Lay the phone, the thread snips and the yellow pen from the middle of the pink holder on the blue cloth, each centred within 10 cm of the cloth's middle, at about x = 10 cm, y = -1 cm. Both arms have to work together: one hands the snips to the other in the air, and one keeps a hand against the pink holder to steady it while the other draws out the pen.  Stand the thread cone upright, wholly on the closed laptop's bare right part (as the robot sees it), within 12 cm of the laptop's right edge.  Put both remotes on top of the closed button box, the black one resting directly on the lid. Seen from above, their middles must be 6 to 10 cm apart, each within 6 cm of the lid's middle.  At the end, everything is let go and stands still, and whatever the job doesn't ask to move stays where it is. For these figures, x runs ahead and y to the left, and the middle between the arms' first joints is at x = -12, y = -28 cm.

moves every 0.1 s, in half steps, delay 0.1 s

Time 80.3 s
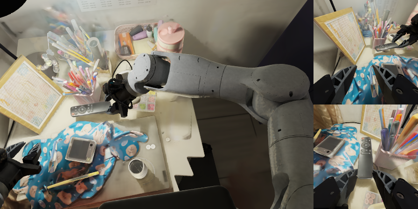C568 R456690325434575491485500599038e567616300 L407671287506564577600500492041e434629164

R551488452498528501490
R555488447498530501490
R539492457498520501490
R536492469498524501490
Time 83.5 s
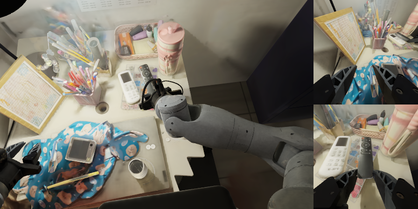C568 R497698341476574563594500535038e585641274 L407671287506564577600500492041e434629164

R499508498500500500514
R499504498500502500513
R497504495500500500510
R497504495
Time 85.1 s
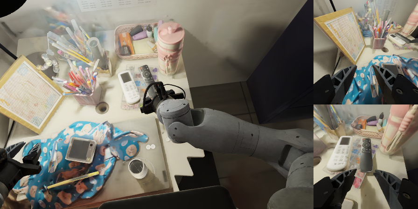C568 R499694336477574563594500535049e589640272 L407671287506564577600500492041e434629164

R537426481
R542416485e540480482
R544414485e538478482
R535432487
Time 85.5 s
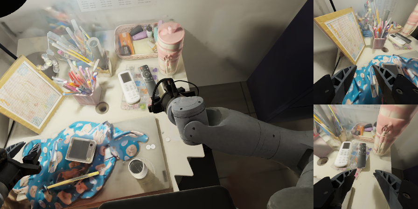C568 R506680332477575562594500535049e596636270 L407671287506564577600500492041e434629164

R527448491
R514472496
R504488501
R501496502
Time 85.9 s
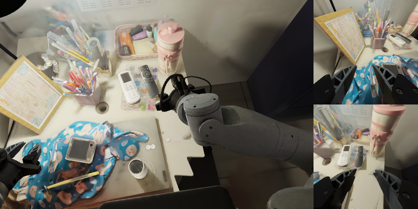C568 R511671330476574563594500535049e600633268 L407671287506564577600500492041e434629164

R501496502
R499496502
R499496502
hold
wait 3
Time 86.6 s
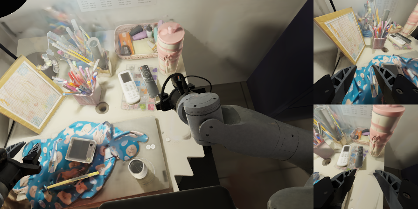C568 R511671330477574563594500535049e600633268 L407671287506564577600500492041e434629164

hold
hold
hold
hold
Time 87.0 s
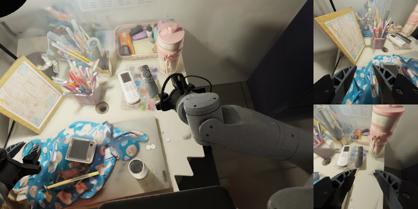C568 R511671330477574563594500535049e600632268 L407671287506564577600500492041e434629164

hold
hold
hold
hold
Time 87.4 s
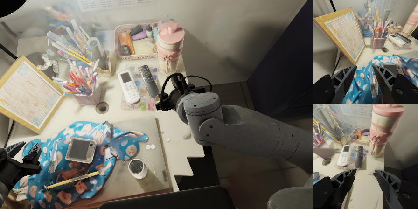C568 R511671330476574563594500535049e600632268 L407671287506564577600500492041e434629164

hold
hold
hold
hold
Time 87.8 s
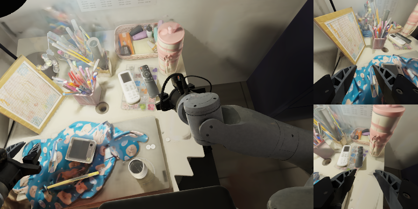C568 R511671330476574563594500535049e600632268 L407671287506564577600500492041e434629164

done
